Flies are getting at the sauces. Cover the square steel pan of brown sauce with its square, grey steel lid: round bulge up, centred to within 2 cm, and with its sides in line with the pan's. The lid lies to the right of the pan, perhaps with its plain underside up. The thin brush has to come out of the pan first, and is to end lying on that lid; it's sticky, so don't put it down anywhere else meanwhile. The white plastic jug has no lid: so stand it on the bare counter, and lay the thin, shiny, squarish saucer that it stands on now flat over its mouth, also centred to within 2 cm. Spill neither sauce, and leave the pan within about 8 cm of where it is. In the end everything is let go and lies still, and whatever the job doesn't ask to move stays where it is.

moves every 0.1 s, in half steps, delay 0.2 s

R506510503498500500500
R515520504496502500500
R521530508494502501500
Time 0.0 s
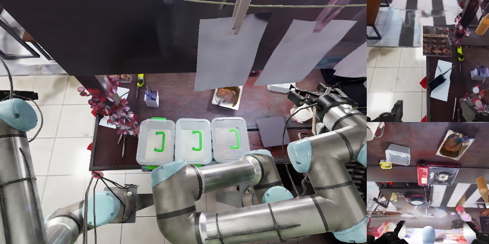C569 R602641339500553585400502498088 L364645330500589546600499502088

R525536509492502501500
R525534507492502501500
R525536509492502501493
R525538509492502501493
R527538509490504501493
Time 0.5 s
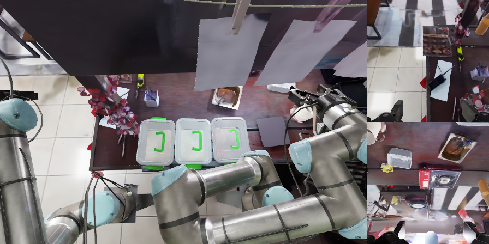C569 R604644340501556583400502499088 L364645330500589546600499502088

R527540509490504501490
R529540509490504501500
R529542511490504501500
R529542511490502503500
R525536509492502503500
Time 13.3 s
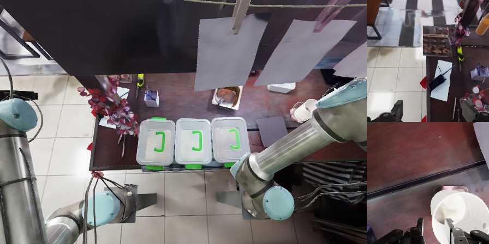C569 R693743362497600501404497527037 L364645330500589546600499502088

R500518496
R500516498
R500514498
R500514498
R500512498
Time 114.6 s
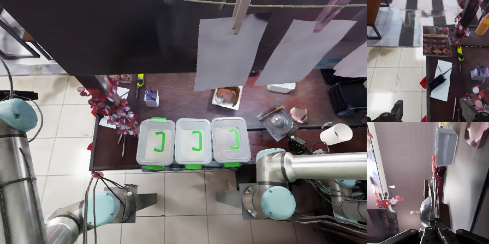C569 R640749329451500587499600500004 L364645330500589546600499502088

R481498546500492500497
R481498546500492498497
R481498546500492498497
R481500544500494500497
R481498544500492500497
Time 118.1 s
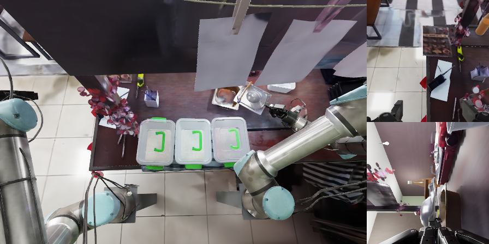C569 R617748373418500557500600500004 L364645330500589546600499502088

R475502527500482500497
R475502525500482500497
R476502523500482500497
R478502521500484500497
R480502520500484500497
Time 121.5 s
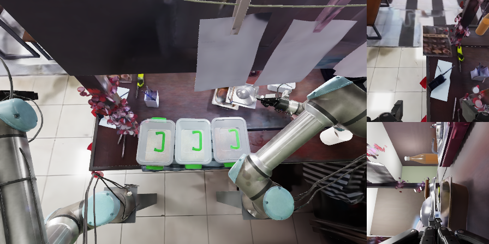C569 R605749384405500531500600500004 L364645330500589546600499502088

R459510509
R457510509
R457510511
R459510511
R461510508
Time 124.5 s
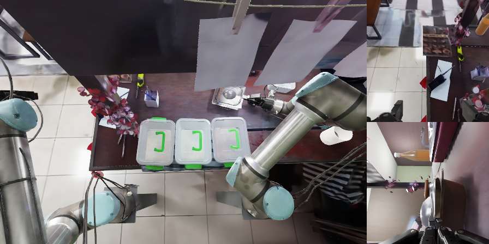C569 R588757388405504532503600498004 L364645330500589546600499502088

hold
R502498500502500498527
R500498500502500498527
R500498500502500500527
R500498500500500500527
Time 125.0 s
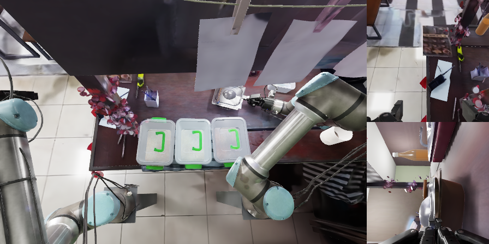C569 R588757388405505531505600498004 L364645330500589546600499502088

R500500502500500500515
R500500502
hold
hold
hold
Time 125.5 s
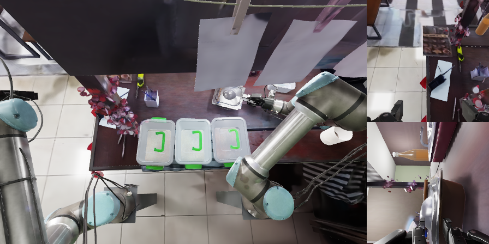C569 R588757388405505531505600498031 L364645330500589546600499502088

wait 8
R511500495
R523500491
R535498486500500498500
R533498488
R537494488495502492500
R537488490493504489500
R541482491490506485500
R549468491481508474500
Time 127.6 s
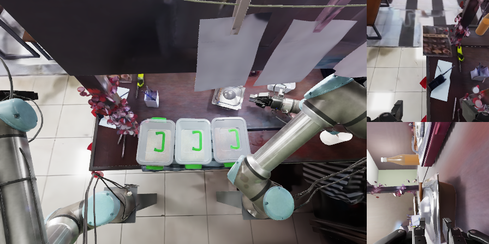C569 R599753385409523534519597486031 L364645330500589546600499502088

R556464494474518467500
R548470495479516472500
R548476495479516474500
R548480497481516476500
R550482496481518478500
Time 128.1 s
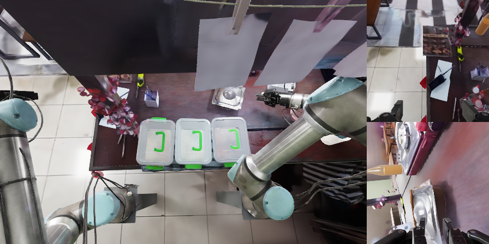C569 R608747384419547536536588468031 L364645330500589546600499502088

R548484497481518478500
R550486496482518480500
R550490496482520480500
R552492496482520480500
R552494498482522482500
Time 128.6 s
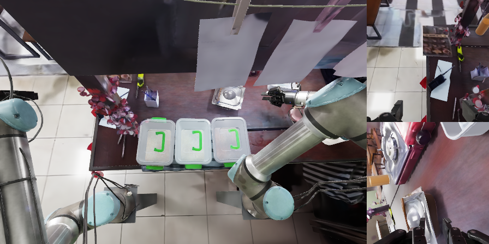C569 R615745383428559537542579456031 L364645330500589546600499502088

R554496498482522482495
R554498498484522484495
R554500498484524484495
R554500498484524484490
R544500499489520487500
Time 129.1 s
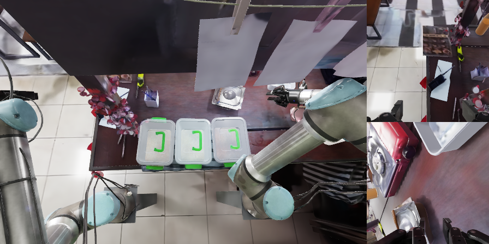C569 R623745383438568539543571444027 L364645330500589546600499502088

R544500499489520487500
R544502499489520487500
R548504499487520487500
R550504498487522487500
R544504499489520489500
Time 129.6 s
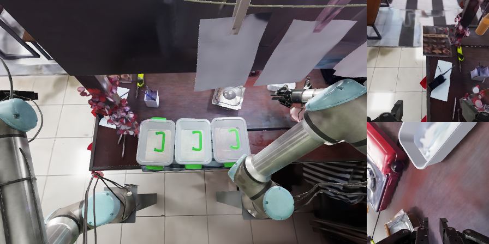C569 R629746383447575540541564435021 L364645330500589546600499502088

R546504499489520487500
R546504499489520487500
R550504498489522487500
R552504498486524485500
R544502499489520487500
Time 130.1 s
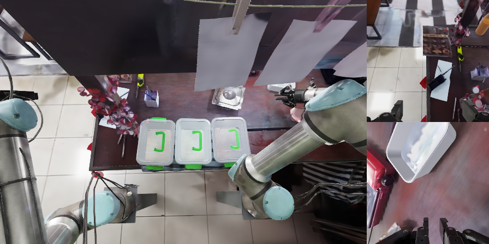C569 R636747383456581540538556426021 L364645330500589546600499502088

R546502499489520487500
R546502501489520487500
R548502501489522487500
R551504502487522487500
R544504501489520489500
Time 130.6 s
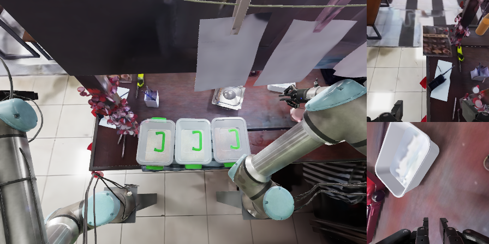C569 R643748382466586538532549419021 L364645330500589546600499502088

R544504501489520489500
R546506499489520487500
R548506499489522487500
R550508498487522487500
R544506499489520489500
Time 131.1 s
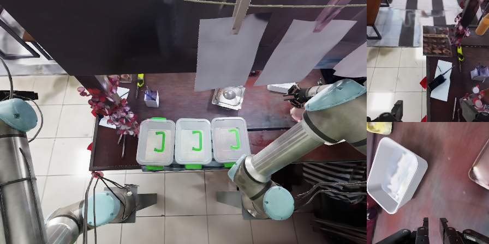C569 R650749382475590536526542413021 L364645330500589546600499502088

R544508499489520489495
R544508501489520489495
R546510501489522489495
R548512501487522489490
R546512499489522489500
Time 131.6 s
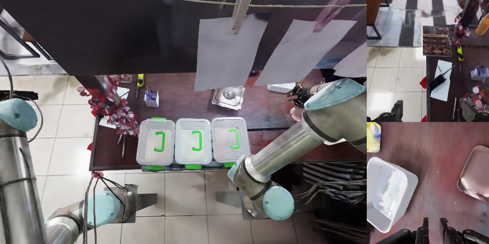C569 R656750382484593532518535408017 L364645330500589546600499502088

R546514499489520489500
R546516499489520491500
R546518499489520491500
R546520499489520493500
R546520501489522493500
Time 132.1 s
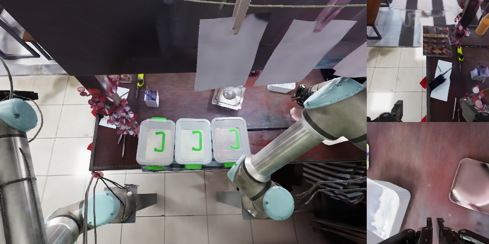C569 R662752382492596528511529405011 L364645330500589546600499502088

R540518500491518493500
R538520500491518495500
R538524500492516497500
R538526500494516497500
R536528500494516499500
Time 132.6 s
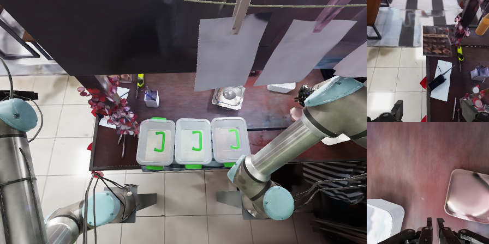C569 R669756382498597523501523403011 L364645330500589546600499502088

R534528500494516499500
R534524500494514499500
R530522499496514498500
R528520499496512498500
R526520499496510498500
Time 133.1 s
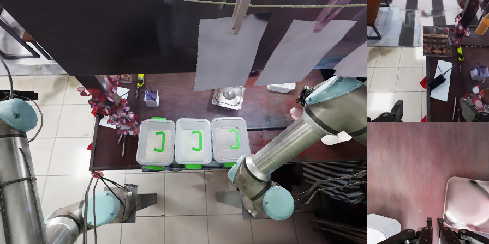C569 R673760382500598520494520402011 L364645330500589546600499502088

R522516500496508498500
R520514500498508498500
R518512500498508500500
R516512498498506500500
R516510498498506500500
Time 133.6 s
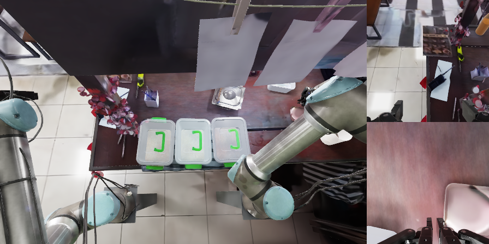C569 R677763382501598518489518402011 L364645330500589546600499502088

R514510498
R514510498498506500500
R512510499
R512508499
R510508499
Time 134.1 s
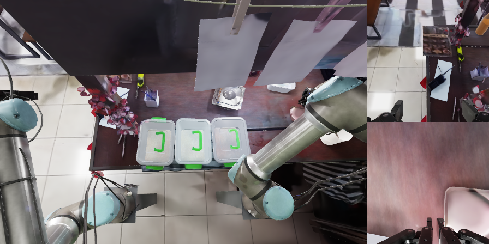C569 R679764382502599517486517402011 L364645330500589546600499502088

R510506499498504500500
R510506499
R510506499
R510506499
R510504499498504500500
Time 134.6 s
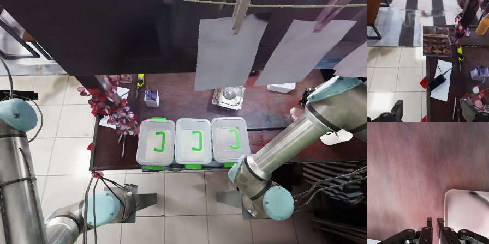C569 R680765382502599517485517403011 L364645330500589546600499502088

R508504499
R508504499
R508506499
R508506499500504500500
R508506499
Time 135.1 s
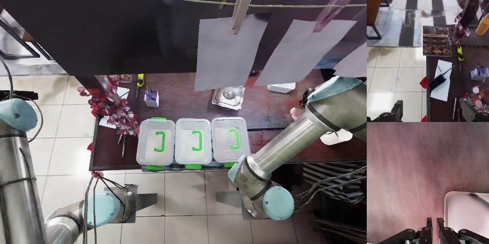C569 R681766382502599516483516403011 L364645330500589546600499502088

R508504499
R506502499
R506500499
R504498500
R504498500
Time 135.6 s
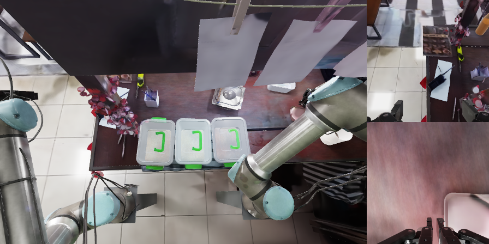C569 R681767382502599516482516403011 L364645330500589546600499502088

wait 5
R498504502
R498508502
R496512504
R496516504
R494516505
R494516505
R496514504498498500500
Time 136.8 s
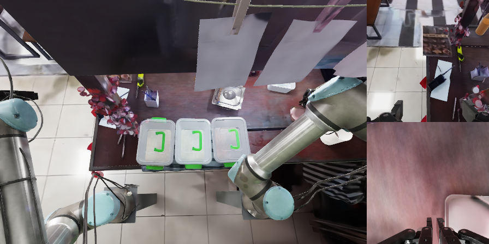C569 R682768382502599516482516403011 L364645330500589546600499502088

R496512504
R496510502
R496510502
R496510500
R496510500
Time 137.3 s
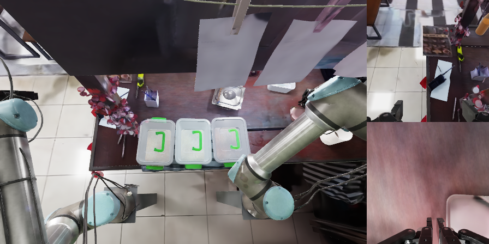C569 R682770383502599515482516403011 L364645330500589546600499502088

R496510500
R498510500
R498510500
R498510500
R498510500
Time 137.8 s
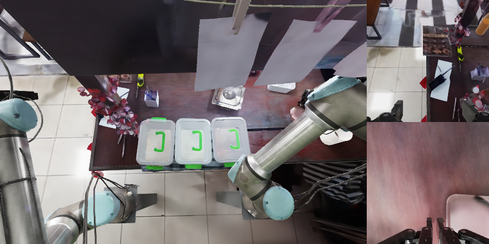C569 R682771382502599515482515403011 L364645330500589546600499502088

R498510500
R498510500
R498510500
R498508500
R498506500
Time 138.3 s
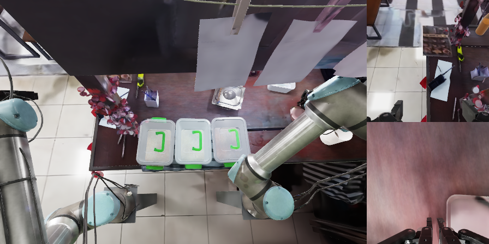C569 R682772382502599515482515403011 L364645330500589546600499502088

R498504500
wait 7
R500500500
hold
hold
hold
hold
R500502500
hold
hold
hold
hold
hold
hold
R500500500
R500498496
R497498494
R497498488
R496498484
R495498476
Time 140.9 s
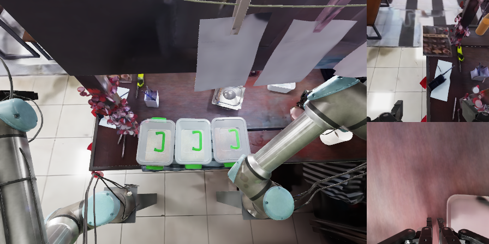C569 R681773383502599515482515403011 L364645330500589546600499502088

R495498470
R494498462
R493498458
R493498455
R493498455
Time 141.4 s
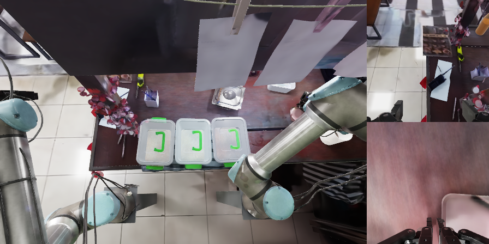C569 R680773379502599515482515403011 L364645330500589546600499502088

R493498453
R493498453
R493498453
R493498453
R493498453
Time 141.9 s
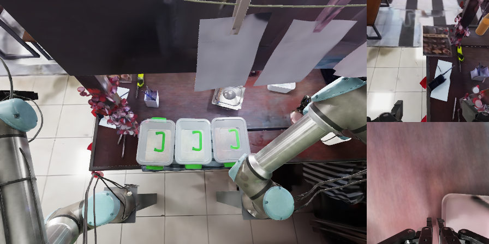C569 R679773372502599515482515403011 L364645330500589546600499502088

R491498453
R491498453
R491498453
R493498453
R493498453
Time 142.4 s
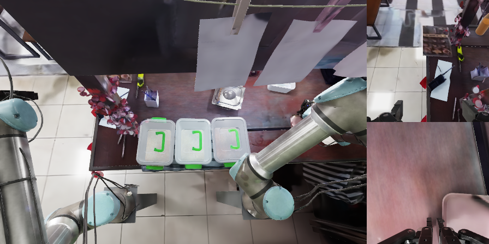C569 R678773366502599515482515403011 L364645330500589546600499502088

R500500500
R500500500
R504500516
R502500516
R501500512
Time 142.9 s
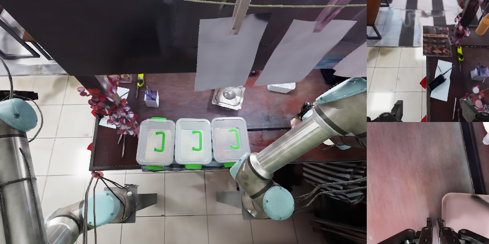C569 R678773363502599515482515403011 L364645330500589546600499502088

R501500508
R500498500
R500498496
R498498484
R495498472
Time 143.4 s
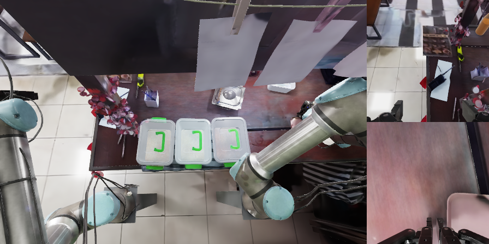C569 R678773365502599515482515403011 L364645330500589546600499502088

R494498462
R493498458
R494498464
R494498466
R494498468
R494498468
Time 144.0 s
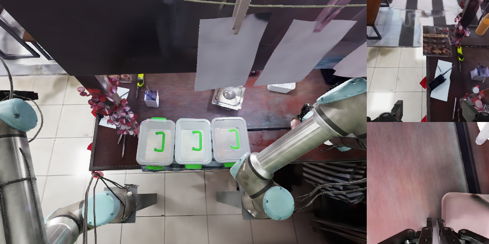C569 R677773360502599515482515403011 L364645330500589546600499502088

R500500500
hold
R503500506
R503500506
hold
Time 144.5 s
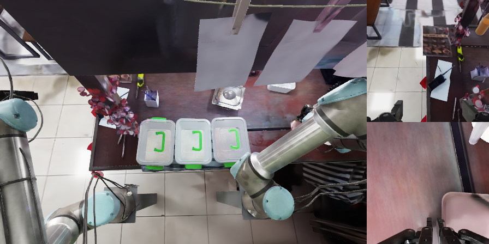C569 R677773359502599515482515403011 L364645330500589546600499502088

R500498498
R500498496
R498498484
R495498476
R495498476
R497498472
R497498472
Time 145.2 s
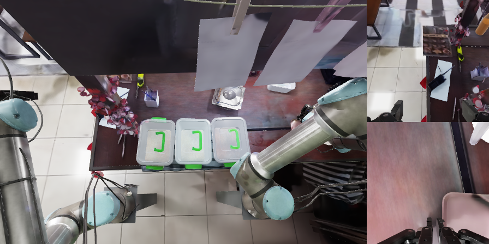C569 R677773359502599515482515403011 L364645330500589546600499502088

R497498472
R497498472
R495498474
R495498474
R495498476
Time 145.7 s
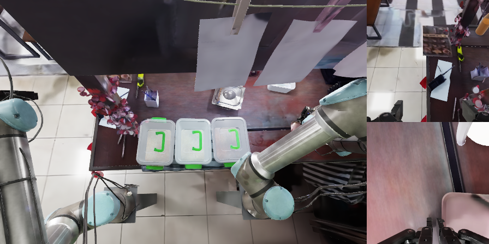C569 R676773355502599515482515403011 L364645330500589546600499502088

R498498478
R498498480
R498498482
R498498482
R498498484
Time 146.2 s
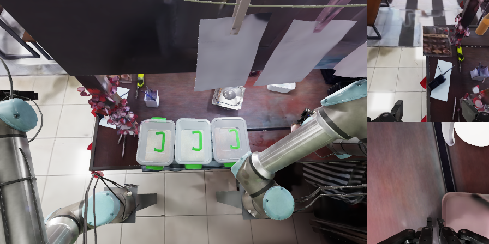C569 R675773352502599515482515403011 L364645330500589546600499502088

R498498484
R498498486
R499498488
R499498488
R499498488
